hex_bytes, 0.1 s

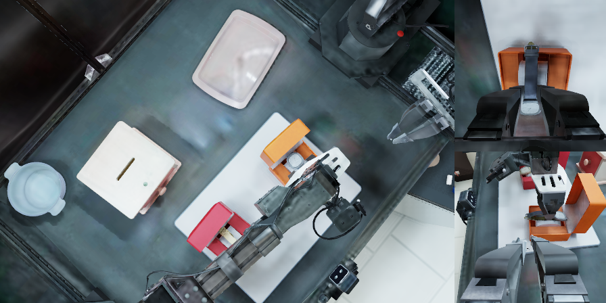R 315 663 94, -67 51 -54, -64 -2 77, 0. L 170 782 34, 12 99 11, -74 16 -66, 13. Camera 848, 0 100 10, 100 0 0

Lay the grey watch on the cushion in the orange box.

800800800800800800FFF8027FC7F9800800800FFF
